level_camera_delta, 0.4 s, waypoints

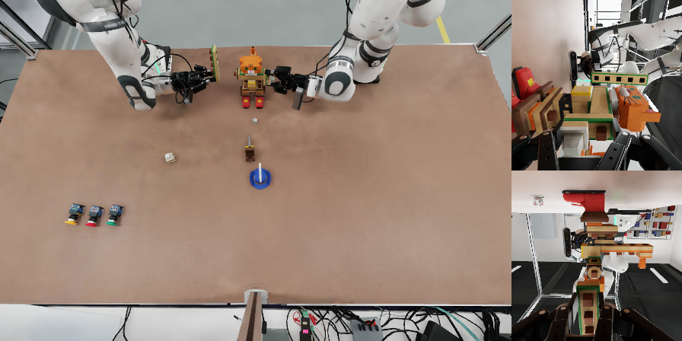R -196 777 696, 98 -18 -1, 2 2 100, 31. L 27 787 692, -97 0 25, -1 -100 -1, 63. Camera 928, -2 94 33, 100 2 0

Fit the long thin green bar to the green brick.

R505496509499502489470 L501500500500500500460
